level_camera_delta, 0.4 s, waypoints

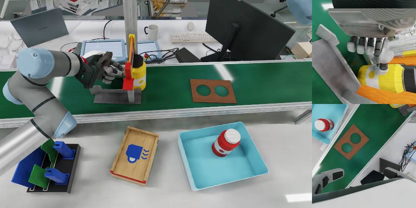R 207 223 543, 0 100 1, -69 -1 72, 70, tips -28 75 214, -28 165 215, -33 93 138, -54 91 136, -77 93 132. L -100 567 535, 93 38 -2, -18 49 85, 0, tips 4 121 187, 7 136 191, 21 107 130, 41 110 127, 63 116 119. Camera 825, 4 83 56, 100 -5 0

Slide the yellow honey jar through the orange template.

R501499500500500500506t500501500i500499500m500500500r500500500 L525500500500501500500t500499501i500499499m500500500r500500500l500500500
